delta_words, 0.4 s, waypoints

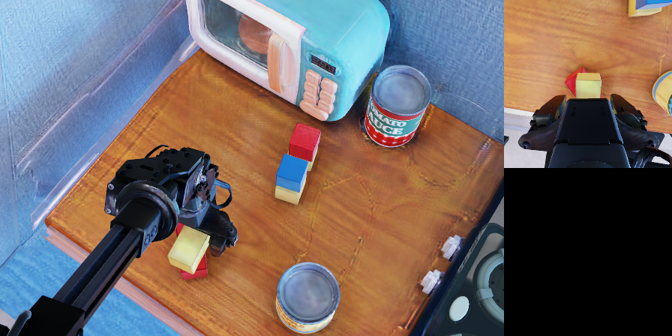R -62 713 247, 0 100 1, 91 0 -41, 51. Camera 781, 0 91 41, 100 0 0

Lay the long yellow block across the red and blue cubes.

R left 1 down 18 near 2 tipnear 1 close 34
